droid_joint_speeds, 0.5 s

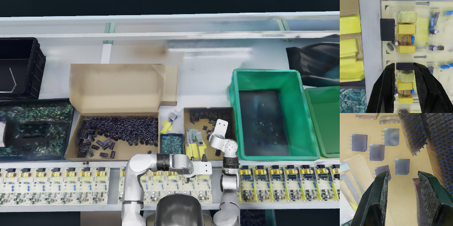R joints -52 -22 -7 24 89 71 -79, 363 -189 41, 39 -15 -91, -35 -94 1, 32. L joints -100 19 -77 -2 -94 72 5, 198 -76 73, 0 -28 -96, -100 0 0, 21. Camera 78 21 1006, 39 0 -92, -1 -100 -1

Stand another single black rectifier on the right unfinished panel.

[0.03, 0.02, 0.07, 0.07, -0.18, -0.16, 0.21, 0.62, 0.00, 0.00, 0.00, 0.00, 0.00, 0.00, 0.00, 0.81]
